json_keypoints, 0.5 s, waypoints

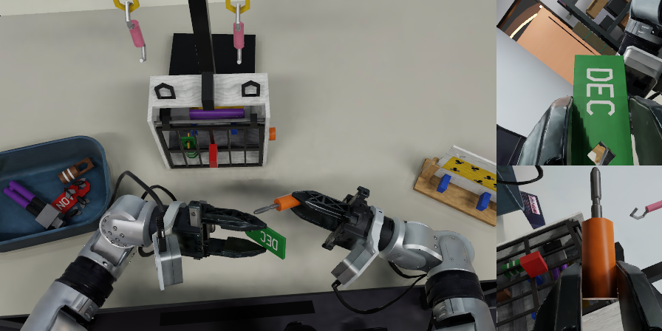R 265 -76 139, 37 90 22, 21 -31 93, 17. L 206 -16 184, -24 -96 13, -61 4 -79, 29. Camera 64 3 709, 41 -2 -91, -6 -100 0
{"right": {"points": [220.5, -184.1, 113.0, 260.9, -70.0, 121.9, 268.6, -81.2, 156.0]}, "left": {"points": [234.4, 99.1, 167.8, 191.1, -15.4, 164.2, 220.7, -17.4, 203.0]}}

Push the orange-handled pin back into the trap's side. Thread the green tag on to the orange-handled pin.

{"right": {"points": [220.5, -184.0, 113.0, 262.6, -72.4, 129.4, 266.8, -78.5, 148.0]}, "left": {"points": [260.5, 99.6, 158.3, 212.6, -9.8, 173.5, 225.0, -11.3, 189.2]}}
